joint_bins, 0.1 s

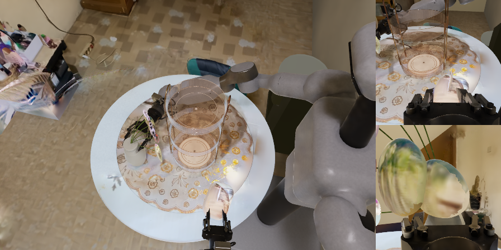R joints -2 68 -41 36 67 21 -61, 685 22 146, 27 96 0, 96 -27 0, 69. L joints 34 15 19 -120 -62 -7 52, 304 200 194, 14 -81 -57, -98 -17 0, 41. Camera 344 426 1140, 12 -49 -86, -97 -24 0

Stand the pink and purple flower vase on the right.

126 119 129 135 128 128 135 80 128 128 128 128 128 128 128 116
